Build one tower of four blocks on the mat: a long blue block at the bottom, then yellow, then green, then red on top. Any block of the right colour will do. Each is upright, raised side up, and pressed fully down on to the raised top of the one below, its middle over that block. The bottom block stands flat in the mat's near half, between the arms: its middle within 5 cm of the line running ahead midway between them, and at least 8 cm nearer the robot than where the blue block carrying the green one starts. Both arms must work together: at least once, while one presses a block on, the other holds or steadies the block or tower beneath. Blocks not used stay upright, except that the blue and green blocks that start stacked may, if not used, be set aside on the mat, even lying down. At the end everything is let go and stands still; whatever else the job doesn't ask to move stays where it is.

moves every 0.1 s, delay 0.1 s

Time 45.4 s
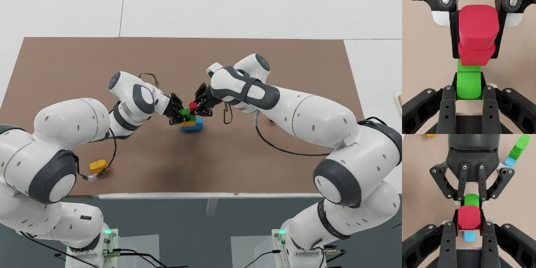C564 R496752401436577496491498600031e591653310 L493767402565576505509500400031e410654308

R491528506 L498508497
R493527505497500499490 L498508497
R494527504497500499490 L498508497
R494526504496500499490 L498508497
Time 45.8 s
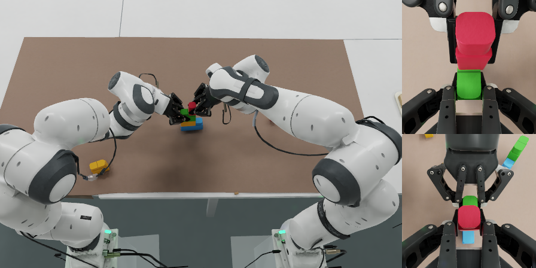C564 R495753402435576497492497600031e591654311 L493767402565576505509500400031e410654308

R495524503496499499490 L498508497
R495520502496499500490 L497508497
R495516502497499500490 L497508497
R495512502 L497508497
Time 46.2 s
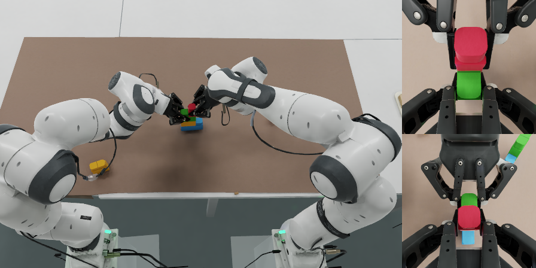C564 R495756402436577497492498600031e590654313 L493767402565576505508500400031e410654308

R496512502 L497508497
R496512502 L497508497
R496512502 L497508497
R496512502 L497508497
R496512502 L497508497
R496512502 L497508497
R496512502 L497508497
R496512502 L497508497
R496512502 L497508497
R498506501498499500530 L499504499500500502530
R500500500498499500530 L500500500500500502530
R501499500498499500530 L499500500500500502530
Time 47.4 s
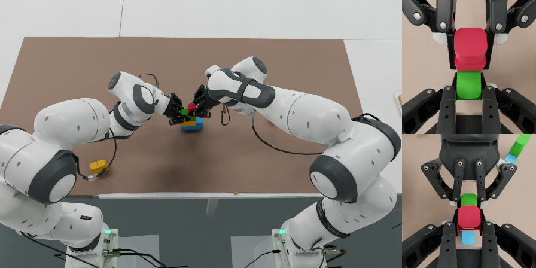C564 R495756402436577496492498600034e590654313 L493767402565576506508500400035e410654308

R502498501498499500523 L498498500500500501522
R508488503498500500510 L491489500500500501511
R515480504 L485479500
R526465505 L473465498
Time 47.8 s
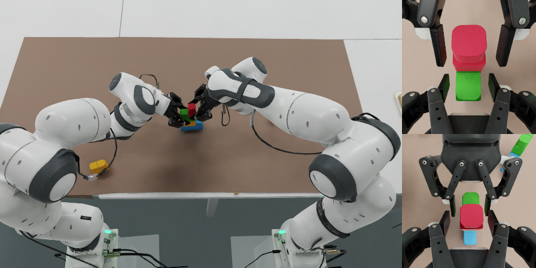C564 R495757402436577495492500600061e590654313 L493768402565576506509500400061e410654308

R535452505 L463452496
R541442503 L456443492
R543439501 L451441488
R538446498 L456449485499500503500
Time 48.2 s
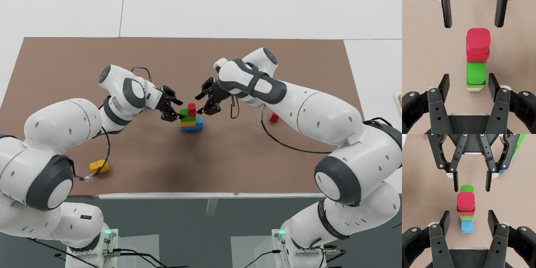C564 R505746405435576494490500600061e594653309 L485756404566575506508501400061e408653301

R532455497 L461459484499500504500
R522470496 L473474485498500504500
R514482496 L481485487498500504500
R509489496 L486492488498500503500
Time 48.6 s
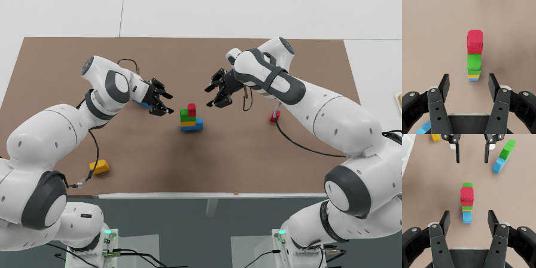C564 R511737405435575494491499600061e597652303 L479747403566575507508502400061e407653292

R507492497 L488495489498500503500
R507492497 L488494490498500503500
R506491498 L489493490498500503500
R505491498 L490493492499499503500
